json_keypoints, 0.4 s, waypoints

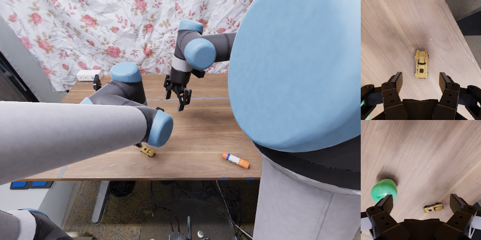R 543 63 162, -14 23 -96, -82 -57 -1, 85. L 414 177 97, 0 -1 -100, -83 55 0, 56. Camera 11 37 620, 69 0 -72, -2 -100 -1
{"right": {"points": [560.1, 35.3, 277.4, 586.8, 92.3, 162.5, 500.2, 33.0, 160.9]}, "left": {"points": [413.9, 178.1, 217.2, 382.4, 198.3, 97.1, 445.7, 156.5, 97.4]}}

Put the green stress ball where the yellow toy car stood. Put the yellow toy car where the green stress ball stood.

{"right": {"points": [627.4, 121.6, 228.8, 652.4, 183.2, 115.9, 561.1, 131.4, 116.2]}, "left": {"points": [413.6, 177.6, 215.4, 381.6, 198.3, 95.5, 444.8, 156.2, 95.4]}}
